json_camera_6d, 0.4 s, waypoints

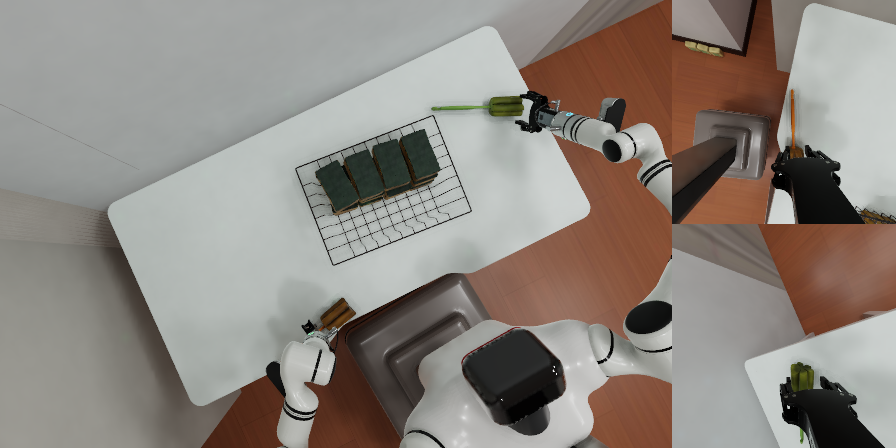R 479 -291 1196, -29 -42 86, -1 90 43, 59. L -42 264 1124, 0 8 100, -64 -77 5, 33. Camera 1225, 0 -8 -100
{"right": {"position": [0.479, -0.291, 1.196], "rotation": [0.958, -0.117, 0.263, -0.009, 0.901, 0.434], "gripper": 0.059}, "left": {"position": [-0.042, 0.264, 1.124], "rotation": [-0.772, 0.634, -0.052, -0.636, -0.770, 0.055], "gripper": 0.033}}

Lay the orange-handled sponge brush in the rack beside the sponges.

{"right": {"position": [0.457, -0.287, 1.178], "rotation": [0.983, -0.105, 0.150, 0.009, 0.846, 0.533], "gripper": 0.041}, "left": {"position": [-0.042, 0.264, 1.124], "rotation": [-0.772, 0.633, -0.051, -0.635, -0.770, 0.055], "gripper": 0.034}}
